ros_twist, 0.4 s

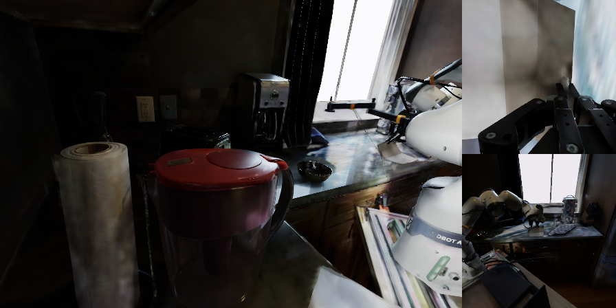R 735 -72 67, 32 43 -84, 51 67 54, 9. Camera -600 336 403, 88 31 -37, 35 -94 4

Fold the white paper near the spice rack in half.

twist: {linear: {x: -0.002, y: -0.002, z: 0.001}, angular: {x: 0.03, y: -0.03, z: 0.00}}
gripper: {position: 0.000}
